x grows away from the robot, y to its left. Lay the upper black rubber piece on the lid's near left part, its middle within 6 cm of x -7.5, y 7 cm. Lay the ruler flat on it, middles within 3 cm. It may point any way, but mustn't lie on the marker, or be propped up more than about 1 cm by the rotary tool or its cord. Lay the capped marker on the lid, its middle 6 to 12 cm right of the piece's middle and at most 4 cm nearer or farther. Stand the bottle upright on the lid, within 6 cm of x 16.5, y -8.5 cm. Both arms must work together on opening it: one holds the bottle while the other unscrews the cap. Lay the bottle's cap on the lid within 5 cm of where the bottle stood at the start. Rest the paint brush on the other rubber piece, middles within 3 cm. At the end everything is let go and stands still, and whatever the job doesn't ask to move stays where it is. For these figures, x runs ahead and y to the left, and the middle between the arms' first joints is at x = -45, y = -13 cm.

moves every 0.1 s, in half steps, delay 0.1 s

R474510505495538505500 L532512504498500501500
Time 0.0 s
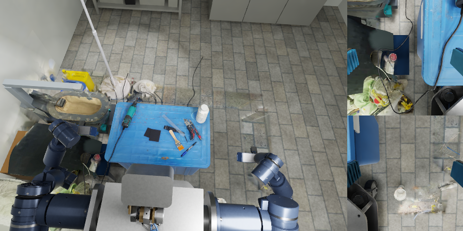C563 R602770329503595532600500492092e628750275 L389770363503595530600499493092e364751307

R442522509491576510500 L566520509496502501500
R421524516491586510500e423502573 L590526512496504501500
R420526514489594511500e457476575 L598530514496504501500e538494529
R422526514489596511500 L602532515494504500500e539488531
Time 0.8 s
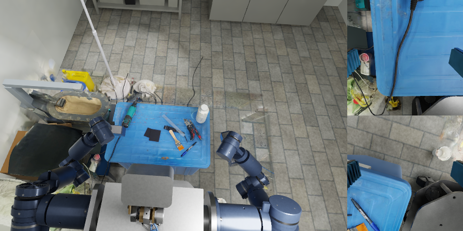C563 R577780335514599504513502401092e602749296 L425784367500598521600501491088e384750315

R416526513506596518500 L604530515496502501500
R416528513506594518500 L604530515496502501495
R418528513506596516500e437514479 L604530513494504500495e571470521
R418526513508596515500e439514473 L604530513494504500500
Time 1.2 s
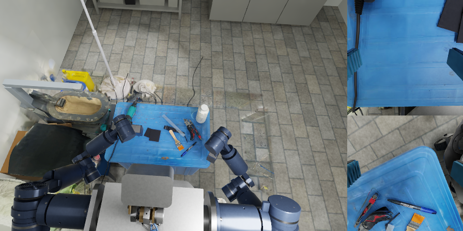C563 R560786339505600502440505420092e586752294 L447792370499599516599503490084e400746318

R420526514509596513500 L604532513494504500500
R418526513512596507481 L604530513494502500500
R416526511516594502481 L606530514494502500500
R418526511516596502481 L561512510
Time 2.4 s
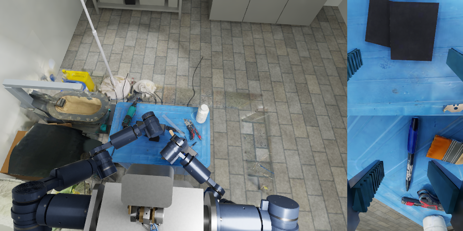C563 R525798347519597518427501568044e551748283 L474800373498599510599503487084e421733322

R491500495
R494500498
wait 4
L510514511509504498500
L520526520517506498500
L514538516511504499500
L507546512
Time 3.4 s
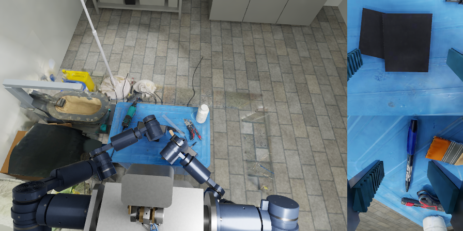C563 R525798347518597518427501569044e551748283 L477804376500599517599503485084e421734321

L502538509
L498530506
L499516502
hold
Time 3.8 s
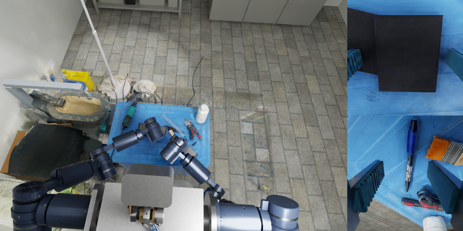C563 R525798347518597518427501569044e551748283 L476811377500598518599503484084e422734321

hold
hold
L502500499
L504500499
L504500499
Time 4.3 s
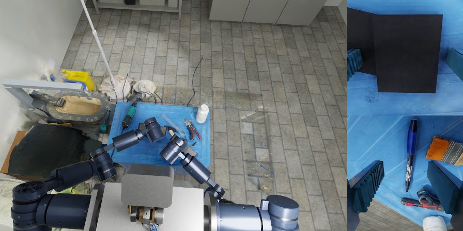C563 R525798347518597518427501569044e551748283 L477812377500598518599503484084e422734321

hold
L502502501
L500504500
L500504500
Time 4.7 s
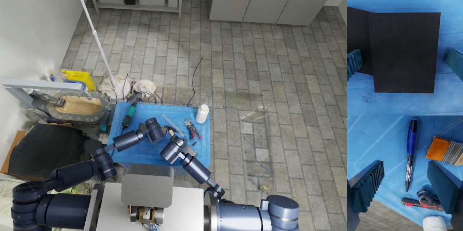C563 R525798347518597518427501569044e551748283 L477812377500598517599503484084e423734321

L500504500
L500504500
L500506500
L500500500
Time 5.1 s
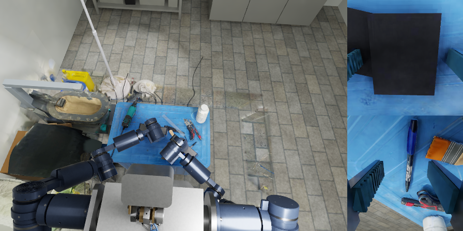C563 R525798347518597518427501569044e551748283 L477813377500598518599503484083e423734321

L500500500
hold
hold
L500500500500500500468
L500500500500500500468
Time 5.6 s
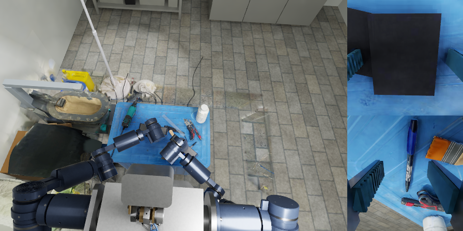C563 R525798347518597518427501569044e551748283 L477813377500598518599503484074e423734321

L501502498500500500485
L501502498500500500488
L500500500500500500489
L500500500500500500489
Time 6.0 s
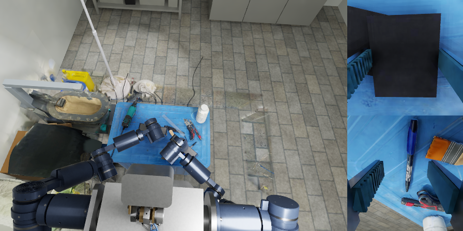C563 R525798347518597518427501569044e551748283 L477813378500598518599503484063e423734321

hold
L501476498
L501450498
L470456480
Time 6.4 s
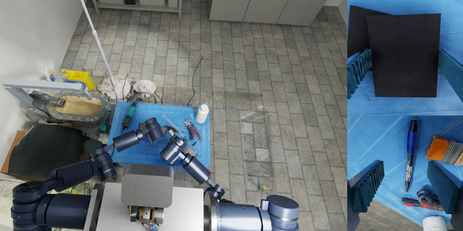C563 R525798347518597518427501569044e551748283 L477809377500598518599503484063e421735320

L446468461
L429490448
L426502443498502499490
L418508441
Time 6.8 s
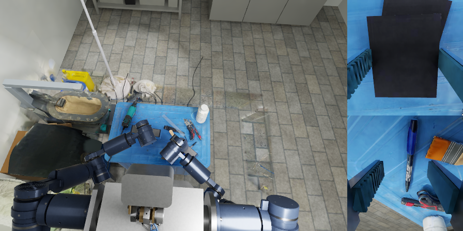C563 R525798347518597518427501569044e551748283 L467803369501598518599502484063e411744317

L420504441e451558443
L424510443e457556435
L427514441499500502490
L452534462
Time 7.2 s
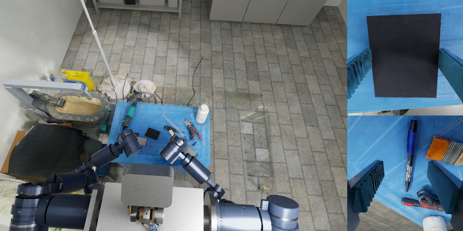C563 R525798347518597518427501569044e551748283 L450803356501598518599502483063e400755306

L477550484
L491540494e498516468
L499528498e510514472
L499516498500500500515
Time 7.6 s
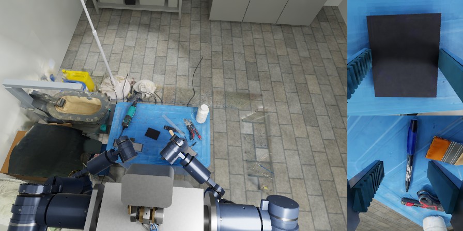C563 R525798347518597518427501569044e551748283 L445812353500598518598503482063e394760300

L501504498500500500515
L501500498500498500507
L500500500500500500500
L500500500
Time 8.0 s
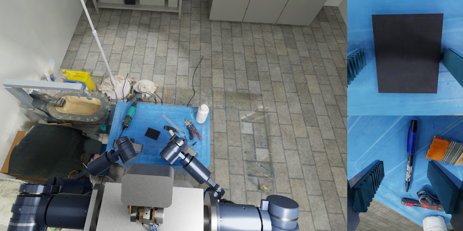C563 R525798347518597518427501569044e551748283 L444812353500598518598504482076e395760298

L508494500
L497484495
L509476498
L503486497
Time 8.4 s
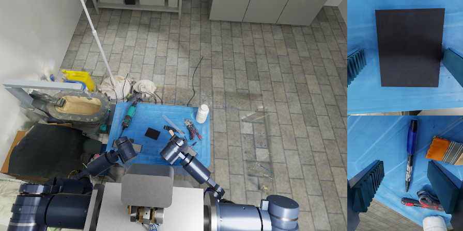C563 R525798347518597518427501569044e551748283 L444811352499598517598504482076e395761298

hold
hold
hold
L492468500
L485436502
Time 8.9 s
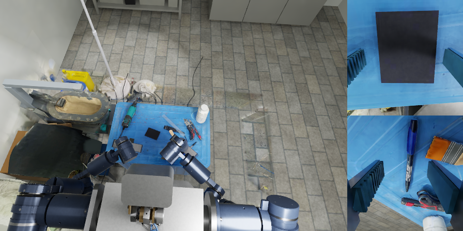C563 R525798347518597518427501569044e551748283 L444808351499598518598504482076e395760298

L472428503506510491500
Re525500523 L462430504514522487500
R508516517509506490484e528500528 L454450502524536481505
R518532534518512480484 L454464502532548473505e368518436
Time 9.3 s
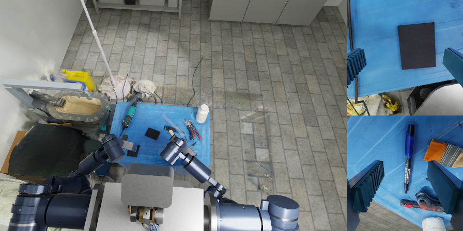C563 R525799347519596519428500570038e553748284 L438793353510596525595498469078e387760298

R518542532512508487500 L448472501532552471505e347504414
R517548523 L446474500532552471500
R513540514e532504519 L444474500532552471500
R512532509e532504521 L445474498531550471500
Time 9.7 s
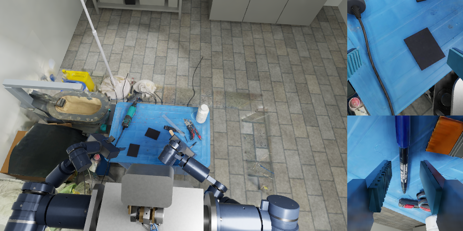C563 R528808353527593525431501573028e554748286 L427786353543582538573493432085e354757282

R509516505 L438476500532548473507
R504504501 L445474498531550471507
L463490498516528486500
Re514500510 L489490503504506493500e484478498
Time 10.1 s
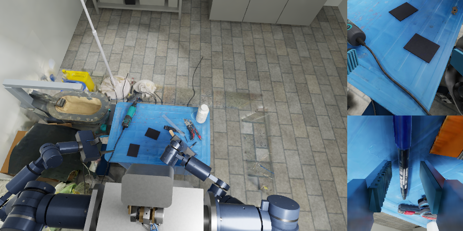C563 R529811354527593525431501572028e557748288 L417781353570563533542500409091e327739268

Re514500510
R504500499
hold
hold
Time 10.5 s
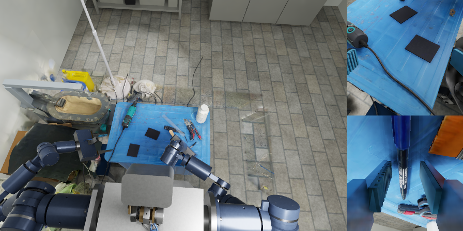C563 R529811354527593525431501573028e558748289 L416780353572561532541500409092e325736268

hold
hold
R500502500
R500504500
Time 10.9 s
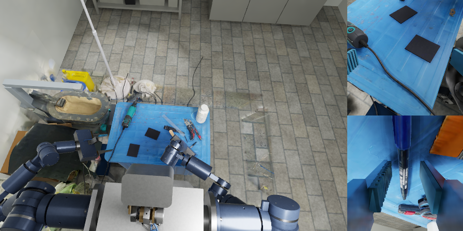C563 R529811354527593525431501573028e559748289 L416780353572561532541500409092e325736268

hold
R500504500
R500506500e515498512
R500504500e519498515
R502504501
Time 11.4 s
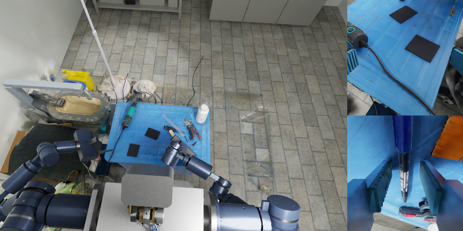C563 R529812354528593524432501573028e560748290 L416780353572561532541500409092e325736268

hold
R500504500
R500506500
Re511498511
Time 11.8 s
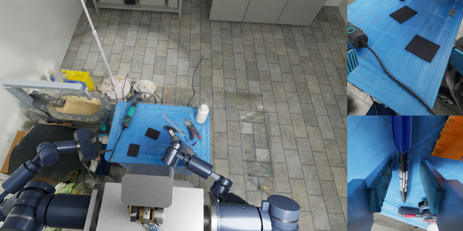C563 R529812354527593525431501573028e561748291 L416780353572561532541500409092e325736268

R500500500
R500500500
hold
R501500498
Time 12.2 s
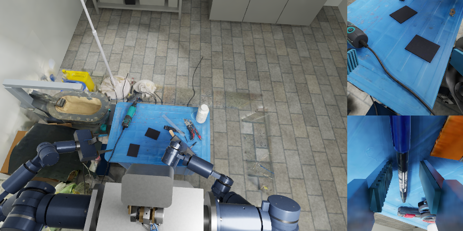C563 R529812354527593525431501573027e562747293 L416780353572561532541500409092e325736268

R501498498
hold
R500498500500500500472
R500498500500500500472
R498498499500500500490
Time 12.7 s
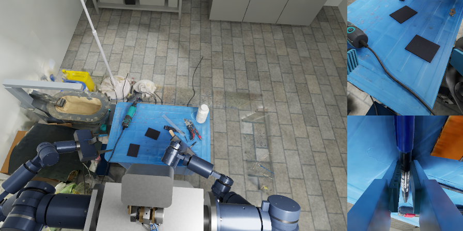C563 R529812354528593525431501573009e562747293 L416780353572561532541500409092e325736268

R499500498500500500491
R501500498500500500491
R500500500500500500491
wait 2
R500468500
R500438500
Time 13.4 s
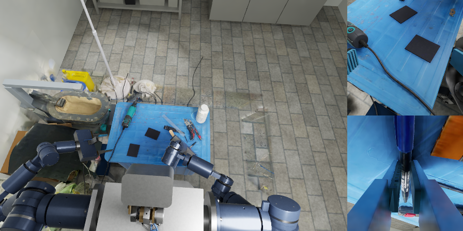C563 R529811354528593525432501573009e562747293 L416780353572561532541500409092e325736268

R477440500500484500491
R455450498500468500491
R431474496500450500491
R412498495500438500491e499490512
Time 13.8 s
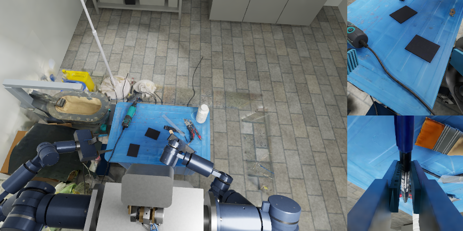C563 R523800354523593529420501560009e561745295 L416780353572561532541500409092e325736268

R408504496499436502491e500488515
R410504497499434502491
R410504495502436501491
R408504494502436501491
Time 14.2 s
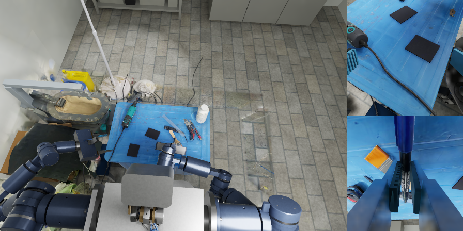C563 R503800353506593536401501513009e559742297 L416780353572561532541500409092e325736268

R408504494500434500491
R408504496500436500491
R410506495499436502491
R413508493499436502491e480464522
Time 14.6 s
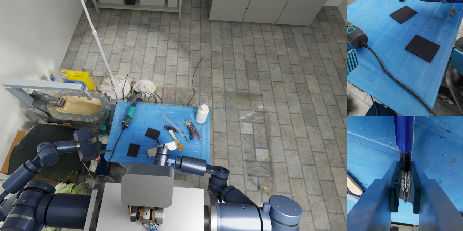C563 R483802352488593534407502463009e556738300 L416780353572561532541500409092e325736268

R437528496499458502491e478472511
R461546500500478500491
R484542500500490500491
R494530498
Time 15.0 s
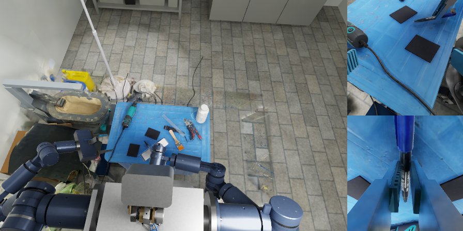C563 R471808351479593529422502438009e551733301 L416780353572561532541500409092e325736268

R501516498500500500516
R499502498500500500516
R500500500500500500506e501490511
Re501490511
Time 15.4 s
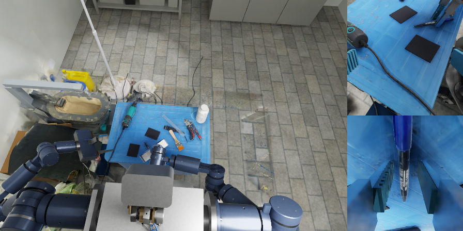C563 R470811350478593529422501438024e551734300 L416780353572561532541500409092e325736268

hold
hold
hold
hold
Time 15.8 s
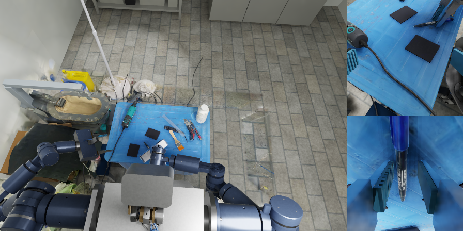C563 R470811351478593529422501437024e551733301 L416780353572561532541500409092e325736268

R501472498
R501442498
R524434513499498498500
R545434526
R565464542497496497507
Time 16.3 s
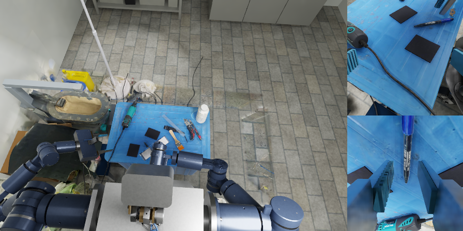C563 R473800352479594528423501437024e555731306 L416780353572561532541500409092e325736268

R577492554497494497507
R582502557495496497507
R581502555495494495505
R579500554497496495506
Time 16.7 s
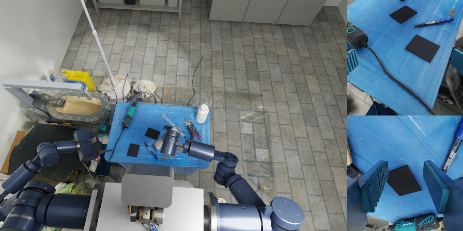C563 R489797362480595524426501433036e566729312 L416780353572561532541500409092e325736268

R581502555497496497505
R581502555495494497506
R578500556495496497505e523496508
R578500556497496497506e515498504
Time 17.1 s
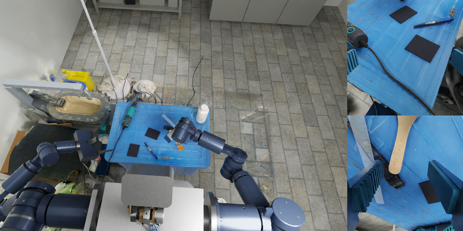C563 R507797374482596520429501429045e575726316 L416780353572561532541500409092e325736268

R577502552495496497505
R544500530
R511500507
hold
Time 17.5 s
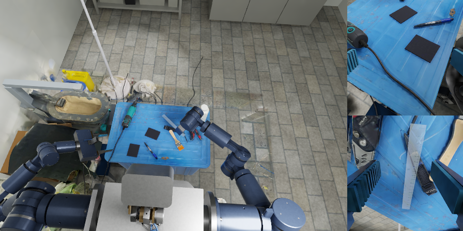C563 R520797383484597517431501428050e578725318 L416780353572561532541500409092e325736268

hold
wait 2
R476506519517504515493
R453514537533508532493
R447524544540508538489
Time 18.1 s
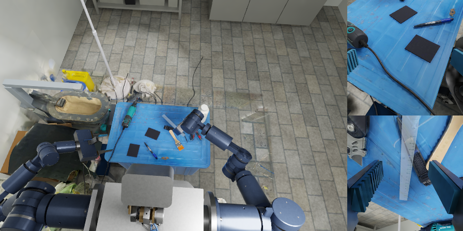C563 R515798386475593526429501429045e580729315 L416780353572561532541500409092e325736268

R441528549543510540490
R454540541525506523500
R467552531505500503500
R471536523
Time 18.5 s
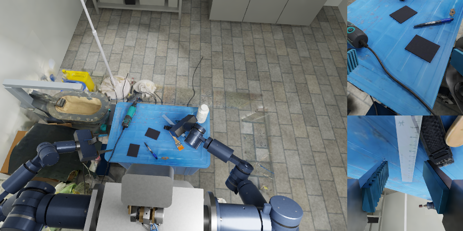C563 R505806396460578547425502434035e583740307 L416780353572561532541500409092e325736268

R479526517
R489514510
R494502500
hold
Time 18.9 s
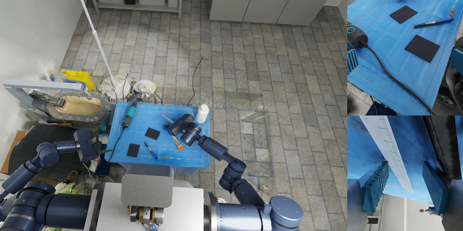C563 R502811399460578548425501434035e576738308 L416780353572561532541500409092e325736268

hold
hold
R502470499
R505440495
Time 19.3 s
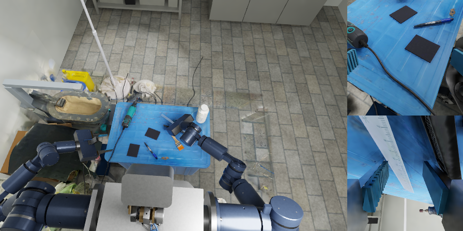C563 R501810398459578547425501433035e575737309 L416780353572561532541500409092e325736268

R502438507487500488520
R503444519473500476520
R497462512483500487500
R493484502
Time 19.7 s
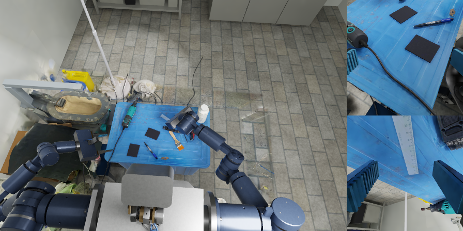C563 R502798400467586538426501433055e570727315 L416780353572561532541500409092e325736268

hold
hold
hold
R512512495503488503488
